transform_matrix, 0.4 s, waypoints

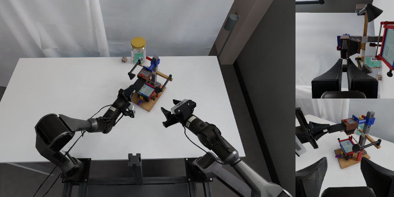R 217 -140 265, 73 53 -42, 58 -81 0, 59. L 333 24 223, 84 -55 6, 5 -3 -100, 7. Camera -142 -38 951, 50 -1 -87, -1 -100 1
right matrix: 0.345 0.584 0.735 0.217 0.244 -0.812 0.530 -0.140 0.906 -0.004 -0.423 0.265; gripper: 0.059
left matrix: -0.547 0.055 0.836 0.333 -0.837 -0.026 -0.546 0.024 -0.008 -0.998 0.060 0.223; gripper: 0.007

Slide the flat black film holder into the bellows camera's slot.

right matrix: 0.346 0.587 0.732 0.217 0.244 -0.810 0.534 -0.140 0.906 -0.007 -0.423 0.264; gripper: 0.060
left matrix: -0.532 0.045 0.845 0.333 -0.847 -0.018 -0.532 0.026 -0.008 -0.999 0.048 0.221; gripper: 0.000
